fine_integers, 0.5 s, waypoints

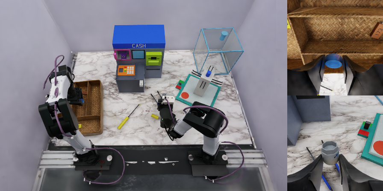R 322 -89 90, 100 -5 -7, -5 -100 1, 27. L 299 400 109, 0 21 -98, 99 12 3, 31. Camera -160 21 979, 49 1 -87, 0 -100 -1
32238,-8879,9019,22706,-475,21160,2744,29933,40041,10926,-19790,-22458,-2349,3077

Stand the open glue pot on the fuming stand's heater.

34963,-16879,8763,21341,-3705,19467,0,29540,40919,10291,-19605,-21937,-2613,0
